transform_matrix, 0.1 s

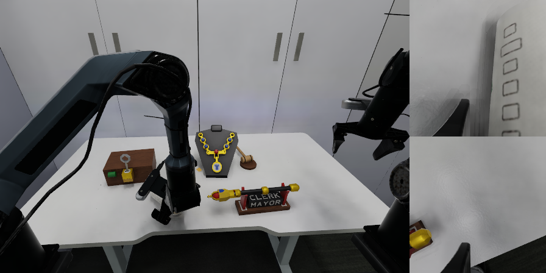R 232 -397 222, 24 -9 -97, -37 -93 0, 91. L 272 117 41, 67 24 -70, 70 -51 50, 98. Camera -175 34 505, 87 -5 -48, -6 -100 0
right matrix: 0.898 -0.369 0.239 0.232 -0.357 -0.930 -0.093 -0.397 0.257 -0.001 -0.966 0.222; gripper: 0.091
left matrix: 0.236 0.703 0.671 0.272 0.826 -0.508 0.242 0.117 0.511 0.497 -0.701 0.041; gripper: 0.098

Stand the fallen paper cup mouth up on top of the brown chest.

right matrix: 0.898 -0.368 0.240 0.232 -0.356 -0.930 -0.095 -0.397 0.258 0.000 -0.966 0.222; gripper: 0.092
left matrix: 0.240 0.702 0.671 0.273 0.826 -0.511 0.239 0.118 0.511 0.496 -0.702 0.040; gripper: 0.099
